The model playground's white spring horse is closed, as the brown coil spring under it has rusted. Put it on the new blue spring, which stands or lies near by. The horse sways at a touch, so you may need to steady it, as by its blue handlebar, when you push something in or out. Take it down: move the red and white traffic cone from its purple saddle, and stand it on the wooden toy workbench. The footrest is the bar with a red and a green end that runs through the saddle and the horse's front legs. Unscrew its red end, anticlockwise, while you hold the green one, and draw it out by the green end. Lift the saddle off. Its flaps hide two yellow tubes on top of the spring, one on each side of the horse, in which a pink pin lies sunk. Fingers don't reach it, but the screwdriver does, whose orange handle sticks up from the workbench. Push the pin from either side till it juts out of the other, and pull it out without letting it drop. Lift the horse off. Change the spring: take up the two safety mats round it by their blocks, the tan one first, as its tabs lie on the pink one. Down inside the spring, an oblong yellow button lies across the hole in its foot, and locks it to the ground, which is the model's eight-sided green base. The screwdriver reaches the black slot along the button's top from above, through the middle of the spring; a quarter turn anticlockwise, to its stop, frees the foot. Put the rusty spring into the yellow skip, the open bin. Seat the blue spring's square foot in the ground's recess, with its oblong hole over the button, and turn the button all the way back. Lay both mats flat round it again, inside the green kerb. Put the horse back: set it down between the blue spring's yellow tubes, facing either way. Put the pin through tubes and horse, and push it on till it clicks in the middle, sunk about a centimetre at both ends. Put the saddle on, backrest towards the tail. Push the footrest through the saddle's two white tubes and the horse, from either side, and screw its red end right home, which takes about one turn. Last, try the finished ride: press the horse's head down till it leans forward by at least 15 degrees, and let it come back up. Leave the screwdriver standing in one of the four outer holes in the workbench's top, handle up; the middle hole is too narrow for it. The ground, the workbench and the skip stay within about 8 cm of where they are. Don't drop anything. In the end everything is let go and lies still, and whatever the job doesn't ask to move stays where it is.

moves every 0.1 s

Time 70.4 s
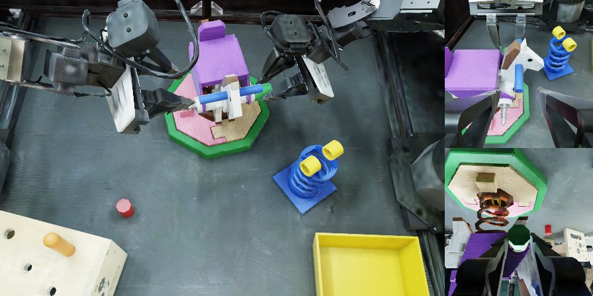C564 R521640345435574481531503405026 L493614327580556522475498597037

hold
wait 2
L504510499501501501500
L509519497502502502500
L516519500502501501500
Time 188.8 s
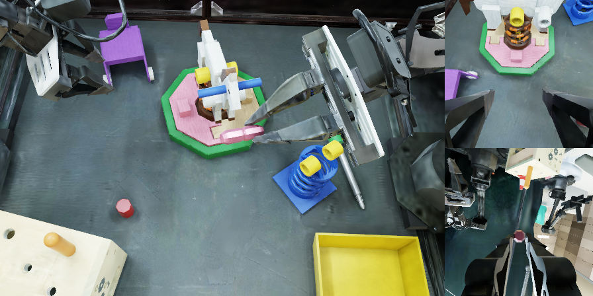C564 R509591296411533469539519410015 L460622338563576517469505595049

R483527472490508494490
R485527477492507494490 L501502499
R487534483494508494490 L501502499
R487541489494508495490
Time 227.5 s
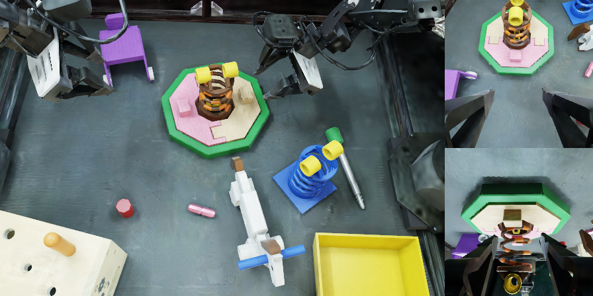C564 R523653358440578482529500404054 L460623338562576516470504595049

R500506507498496498500
R499504505
R499503503
R499502502
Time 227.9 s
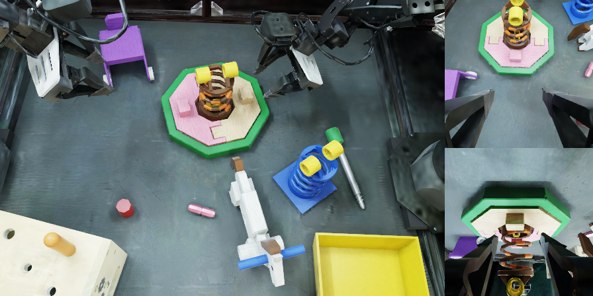C564 R524654359441578479531498405054 L460623338562576516470504595049

R498501501
R498501501
R498501502
R498501502
R498501502
R499502501
R498501502
R499500501
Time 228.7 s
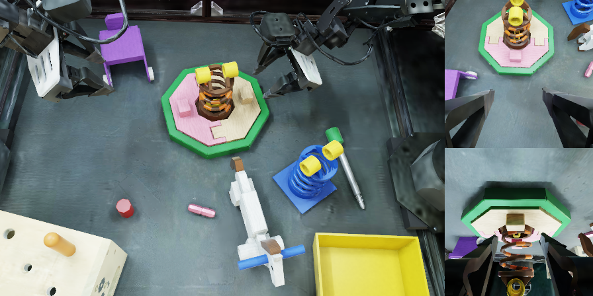C564 R523655359441578479532498405054 L460623338562576516470504595049

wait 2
R494506499
R488512497500499500500
R489511496
R489511495
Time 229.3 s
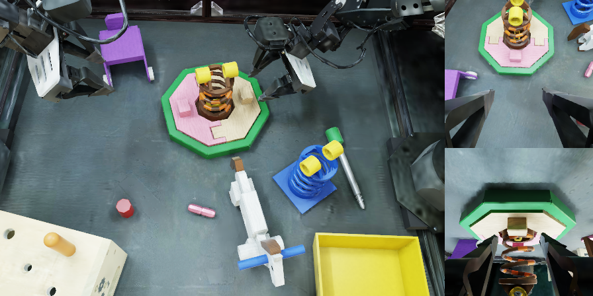C564 R521657360441578479532498405054 L460623338562576516470504595049

R489511496
R490510497
R490508497
R491507497
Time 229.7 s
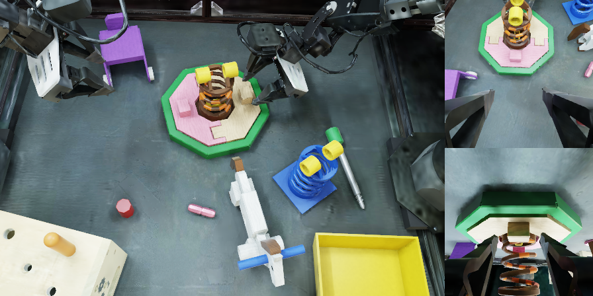C564 R519661359441578479532498405054 L460623338562576516470504595049

R492507497
R492507497
R493506497
R496503496
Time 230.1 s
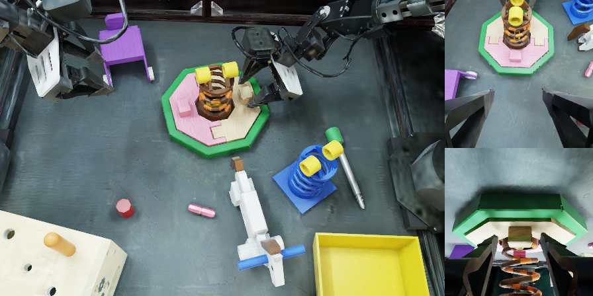C564 R517663359441578479532498405054 L460623338562576516470504595049

R497501497
R500501499
R501501499499500500500
hold
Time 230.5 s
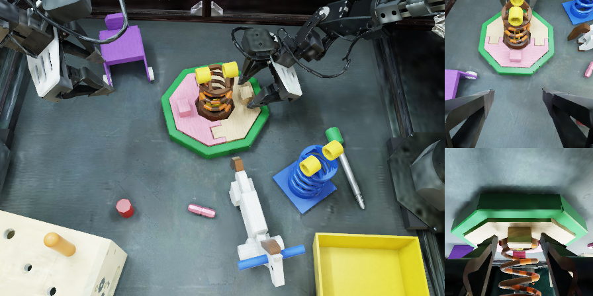C564 R517664359441578479532498405054 L460623338562576516470504595049

hold
hold
hold
R501500500500500500460 L508511504
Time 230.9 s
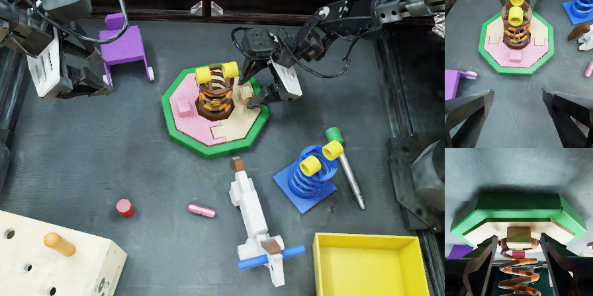C564 R516663359441578478532498405047 L461623338563576516470504595049

R501500500500500500460 L517523507500501500500
R501500500500500500460 L517526508
R500494500500500501472 L517530509
R499488501500500501471 L519532511500500501500
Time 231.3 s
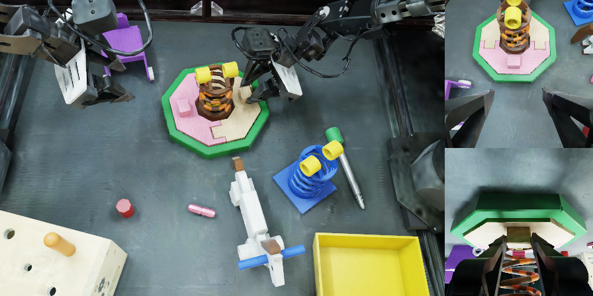C564 R517663359441578478532497405030 L468631340563576515472504596049

R498482501501500501471 L521536511500501501500
R497481502 L515527509
R507484502 L515526510
R517488501500499500490 L518527511500500499500
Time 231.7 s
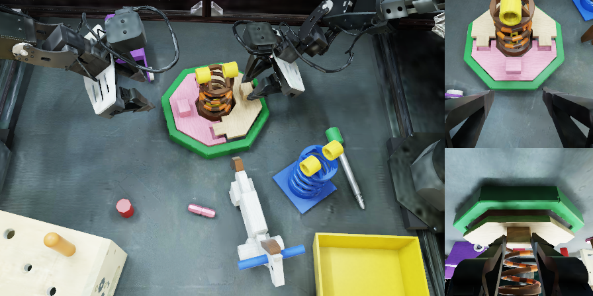C564 R517660359441578478532497405030 L474640342562577515473504596049

R523491501 L520529512
R531492504 L520525512
R536491507 L520521512500500498500
R529491507 L515513509
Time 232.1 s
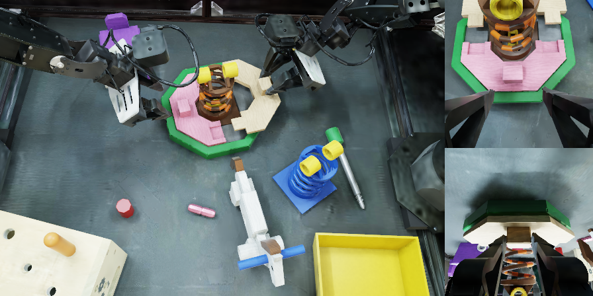C564 R528658362442578477532496405030 L481652345562577513476503597049

R529487508 L508504507
R531483508 L503498505
R531482508 L502496505
R534488512501501500490 L501496505
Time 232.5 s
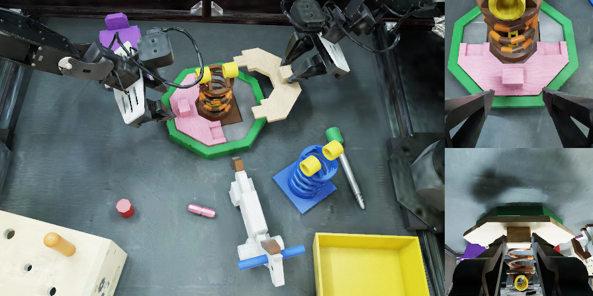C564 R538653366442578478532496405030 L482653345562577513475504597049

R536494512 L501496505
R538498513 L501495504
R535505512 L500496504
R529510509501500500490 L500496504
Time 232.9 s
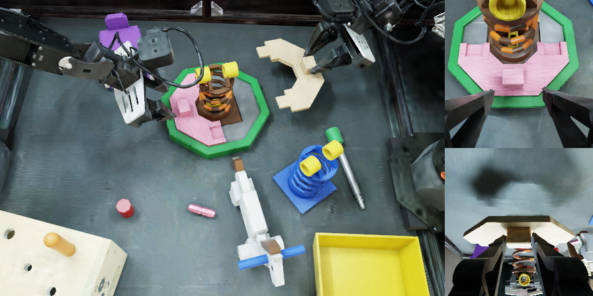C564 R550652371441578479531498405030 L482653345562577513475504597049

R523513506 L500496504
R519514503 L500496504
R512511500 L500496504
R509511499 L500496504
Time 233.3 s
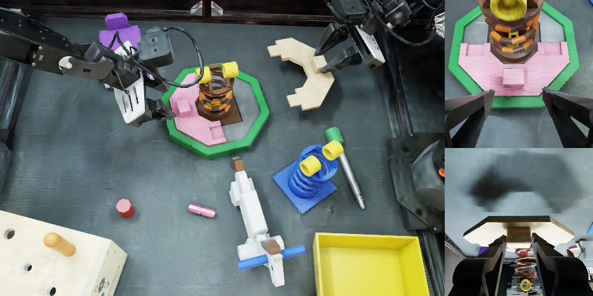C564 R555655374441578480531499405030 L482653346562577513475504597049

R507511497 L500496504
R507511498 L501496502
R507510499 L501497501
R507510498 L501497500
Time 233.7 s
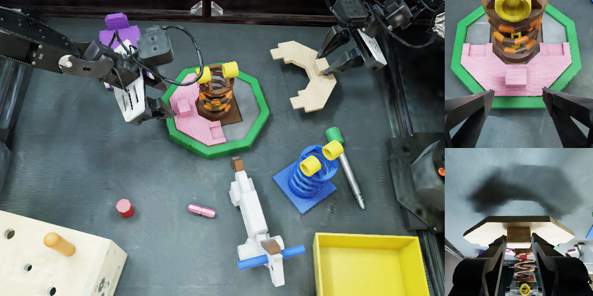C564 R557658374441578480532499405030 L482653346562577514474504597049

R506510498 L501497500
R506510498 L501497500
R504508497 L501497500
R503505497 L501497500
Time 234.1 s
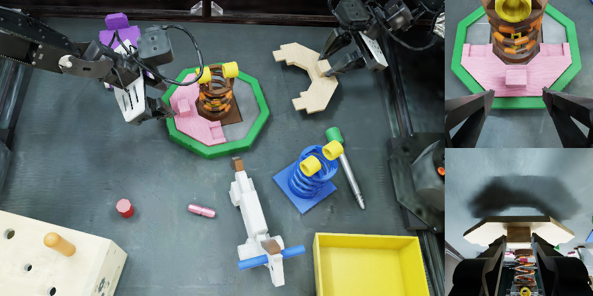C564 R559660375441578480531499405030 L482653346562577514474504597049

R501503496 L501497500
R501503496 L501497500
R501503495 L501497501
R501503495 L501497500
R501503496
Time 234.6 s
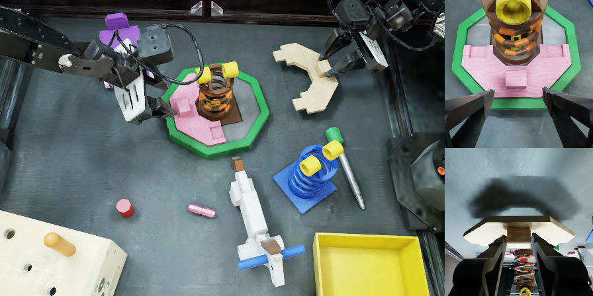C564 R559660375441578480531499405030 L482653346563577514474504597049

R501503496
R500503495
R501503495
R501503495
R501503496
R500503496
R501503495
R501503496
R500502496
R501503496
R501503496
R501503496
R501503496
R501502496
R501502496
R500501497
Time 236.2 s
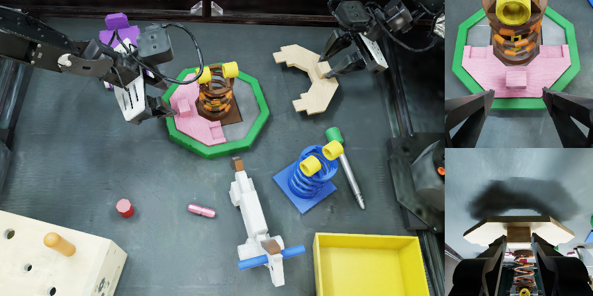C564 R559661374441578479531498405030 L482652346563577514474504597049

R500501498
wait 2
R500504499500501500490
R501507499
R501507499
R501508499
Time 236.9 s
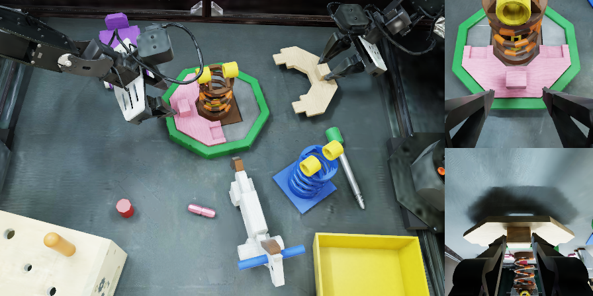C564 R559662374441578480531499405030 L482652346563577514474504597049

R501508500
R501507499
R502507499499501499490
R501508499
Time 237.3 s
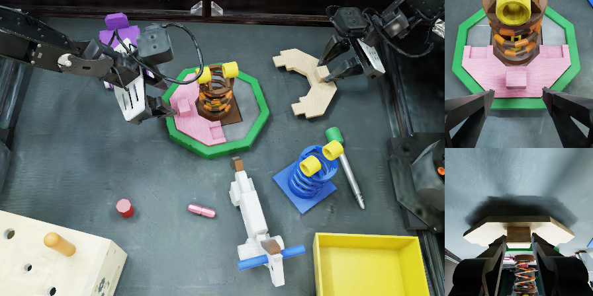C564 R560665375441579480530498405030 L482652346563577514474504597049

R501506499
R501507499
R501508499
R501506499
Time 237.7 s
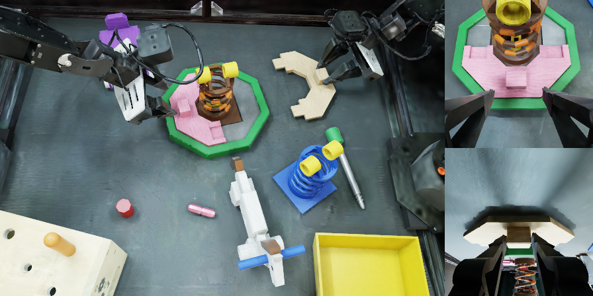C564 R560667375442579480530498405030 L482652346563577514474504597049

R501507499
R501508499
R501507499
R500500500
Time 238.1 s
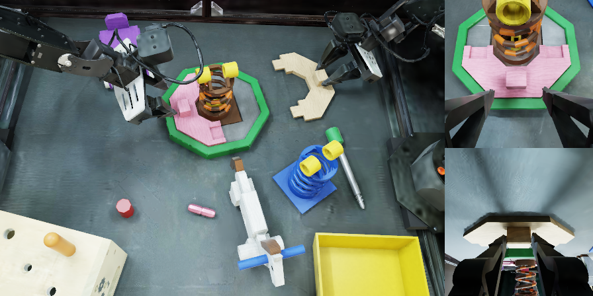C564 R560668375441578480530498405030 L482652346563577514474504597049

hold
R500499500
hold
R501499501500500500525 L496512500499500501500
R501499501500500500525 L493524499498500503500
R506486506502500500522 L499525503498499502500
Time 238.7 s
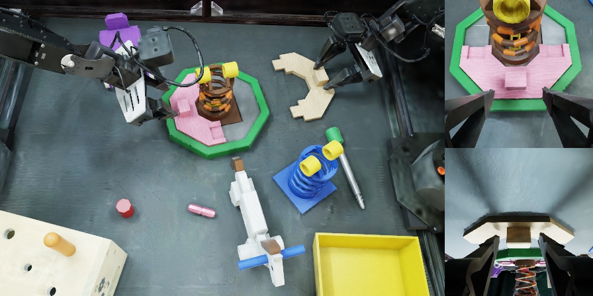C564 R560668375441578480530498405050 L483654346563576513475503597049

R511475510 L505521505499498501500
R511471513504500501500 L508514505
R512472512503500501500 L510512503500500500500
R511475509 L509512500
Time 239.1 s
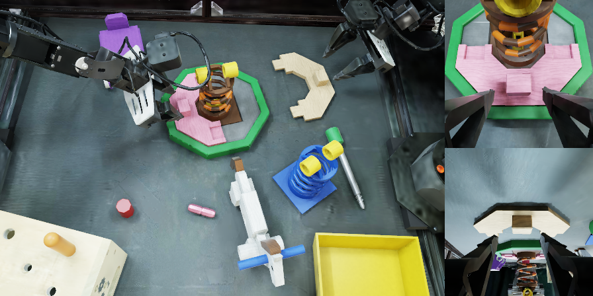C564 R564660377441578481529499404054 L486659348563576514474504597049

R510477507 L508513498
R507483505 L505510498
R503489504 L506510497
R501494504 L506510497
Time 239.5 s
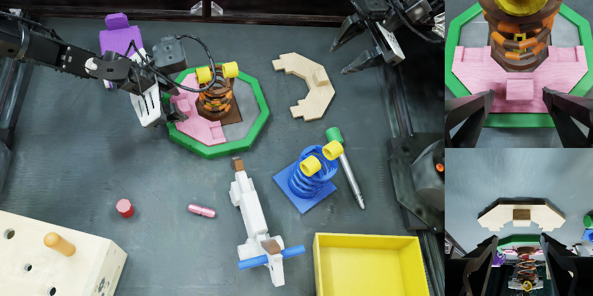C564 R566657378440578481530499404054 L488662349563576514474504596049

R500495504 L504509497
R500497501 L502506496
R501499499500500499500 L501505496
R501501496 L501504496
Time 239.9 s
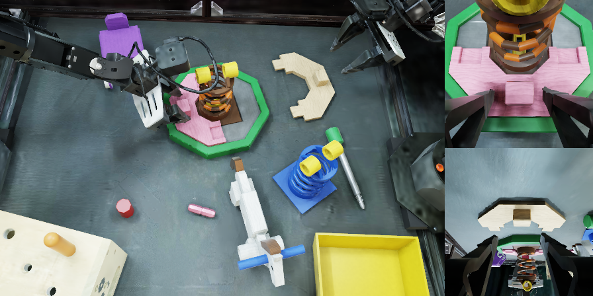C564 R567657378441578481530499404054 L489663349563576514473504596049

R501501496 L500503496
R501500497 L499504498
L498504501
R500498500 L498504501
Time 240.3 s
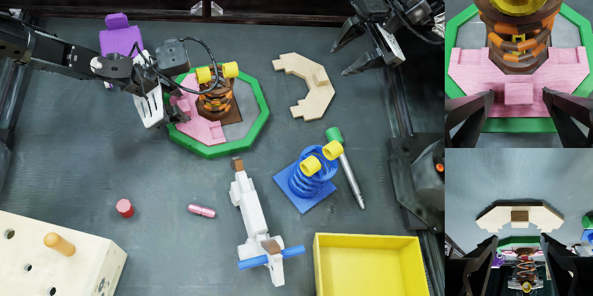C564 R567657377441578480529498404054 L489663349563576514474503597049

R500498499 L499504500
R500498499 L499504500
R500498500 L498504500
R500498499 L498504500
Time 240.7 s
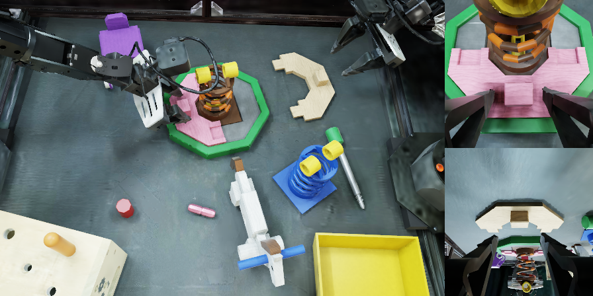C564 R567657377441578480529498404054 L489663349563576514474504597049

R500498499 L498504500
R500498500 L498504500
R500498500 L498504500
R500498500 L498504500
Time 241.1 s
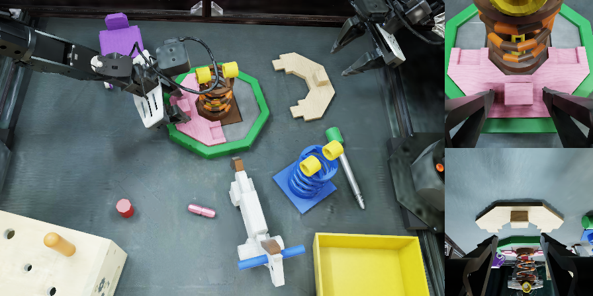C564 R567657377441578480529498404054 L489663349563576514474504597049

R500498499 L498503500
R500498499 L498503500
R500498500 L499502500
hold
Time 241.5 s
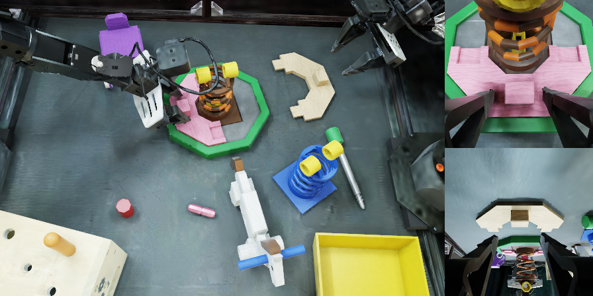C564 R567657377441578481529499404054 L488663349563577514475504597049

hold
hold
L499500499500500500460
L499500499500499500460
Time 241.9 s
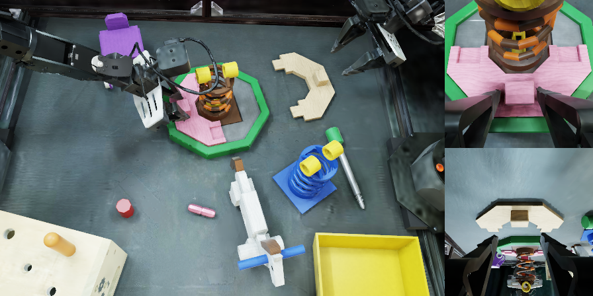C564 R567657377441578481529499404054 L488663349563577514474504597033

L499500499500500500463
L499501499500500500471
L499501499500500500471
L499501499500500500471
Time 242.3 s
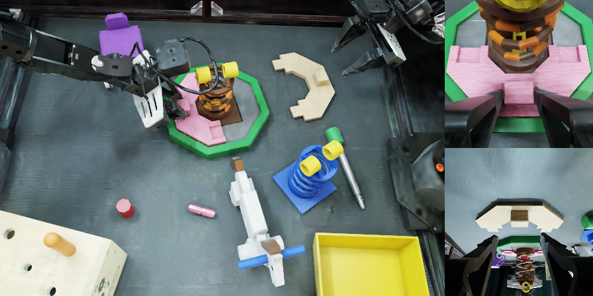C564 R567657377441578481529499404054 L489663349563577514474504597030

L499496498
L499490498
L499484498
L498480499
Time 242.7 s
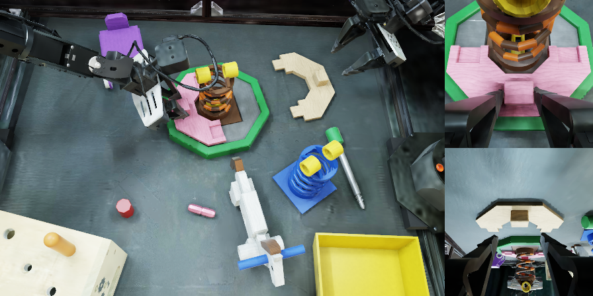C564 R567657377441578481529499404054 L488661349563577513472507596030

L485484496502502501490
L472488493503503502490
L469495491
L467488489501500499490
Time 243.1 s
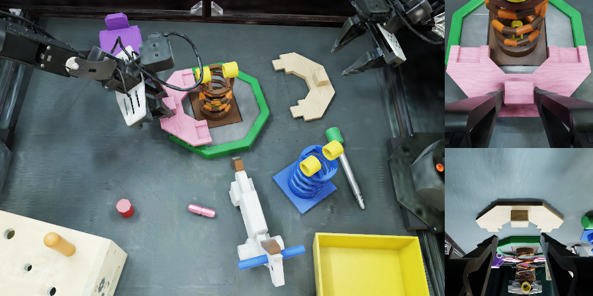C564 R567657377441578481529499404054 L480658346562578513475504597030

L465480487501499495490
L462478485502499494490
L461483484502499494490
L466489485502500495490
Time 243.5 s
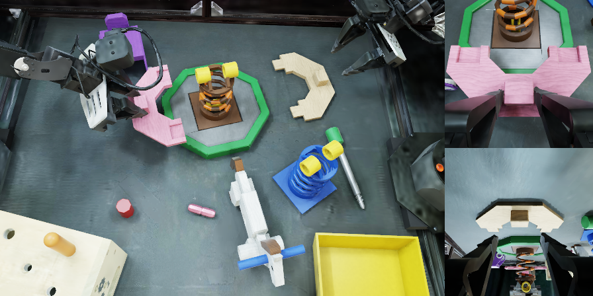C564 R567657377441578481529499404054 L468650342567573515474504597030

L469501484
L473509486500500500490
L477513486
L481512488
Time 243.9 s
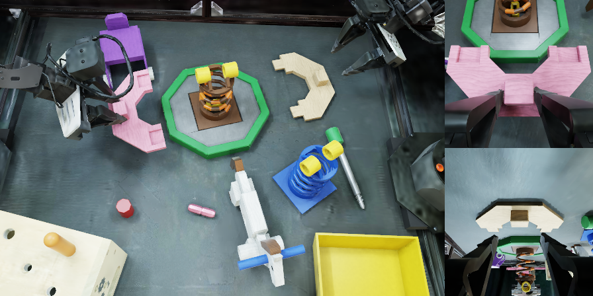C564 R567657377441578481530499404054 L460652339568572516474503596030

L486512490499501503490
L489513492499501504490
L490513492499501504490
L491513492499501504490
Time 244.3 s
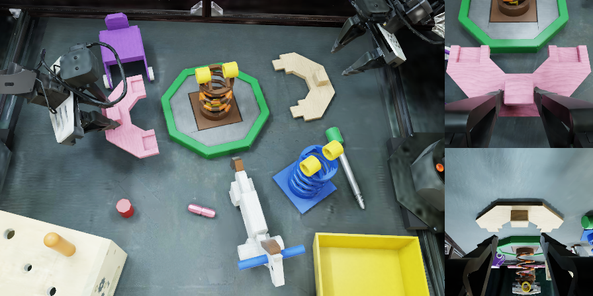C564 R567657377441578481530499404054 L457654337566573515474503597030

L492513493499501504490
L492513493499501504490
L492513494499500504490
L493511494499500503490
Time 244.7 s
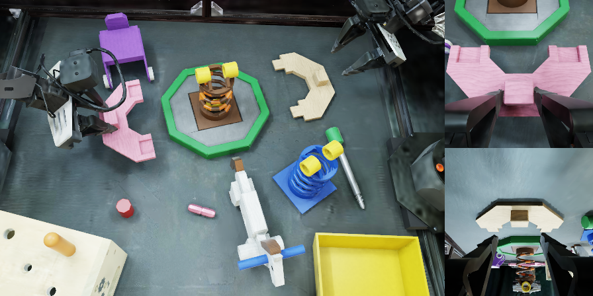C564 R567657377441578481530499404054 L455656337565575515474503597030

L495509495
L496507496
L496506496
L496506496
L496506496
L496506496
L497505496
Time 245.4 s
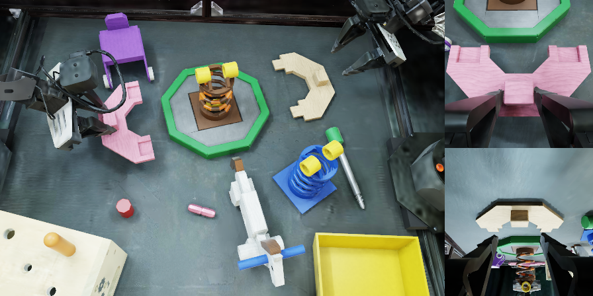C564 R567657377441578481529499404054 L455657336564575515474503596030

L497505496
L497505496
L497506496
L497506496
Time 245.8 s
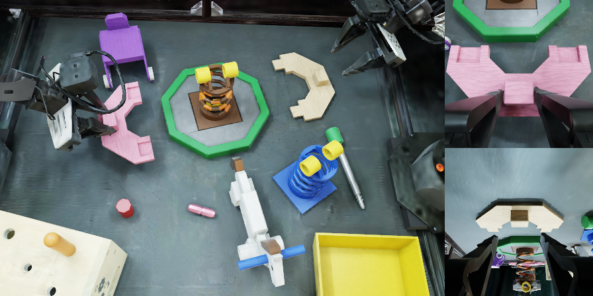C564 R567657377441578481529499404054 L454657336564575515474503596030

L497505497
L498504498
L498504497
L498504498
L498504497
L498503498
L498503498
L498503498
L498504497
L498503498
L498503498
L498503498
L498503498
L499502498
L499502499
L499503499
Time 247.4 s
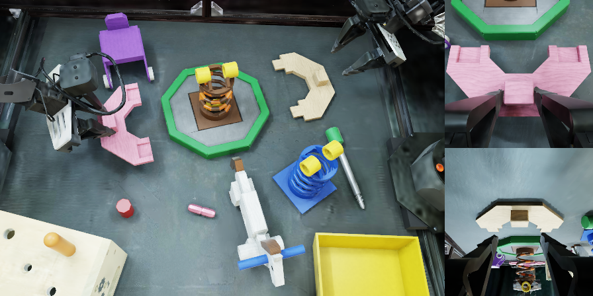C564 R567657377441578481529499404054 L454658336563576515474503597030

L499504499
L499505499
L499505499
L498505499
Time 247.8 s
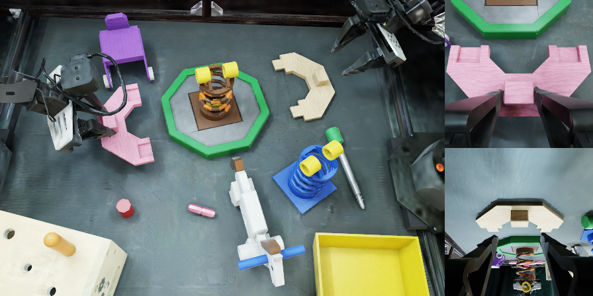C564 R567657377441578481529499404054 L454658336563576515473503596030

L498505499
L498506500
L498507501500500500490
L498506501501499501490
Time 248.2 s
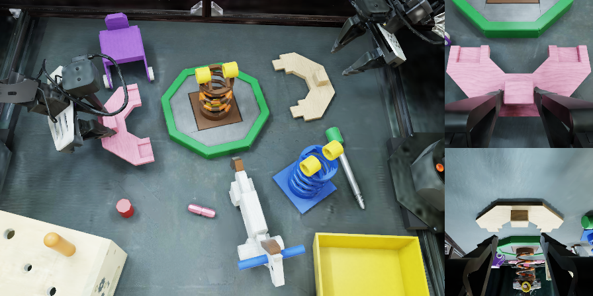C564 R567657377441578481529499404054 L454659336562576516472502596030

L498505500
L498504498
L498503498
L498503499
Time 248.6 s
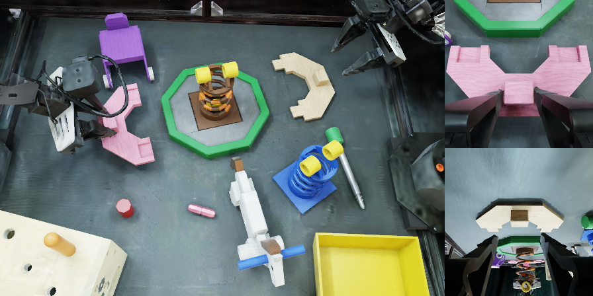C564 R567657377441578481529499404054 L454660337562576517472501596030

L498503498
L498503498
L499502499
L498503499
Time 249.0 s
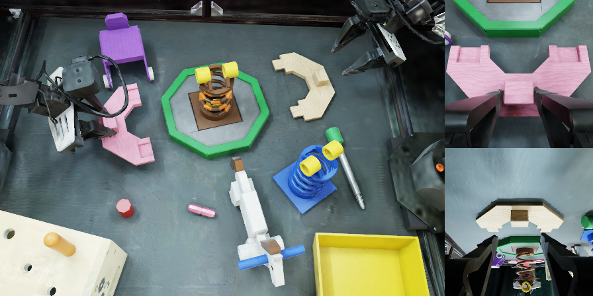C564 R567657377441578481529499404054 L454660337562576517472501596030

L498503499
L498503499
L498503499
L498503499
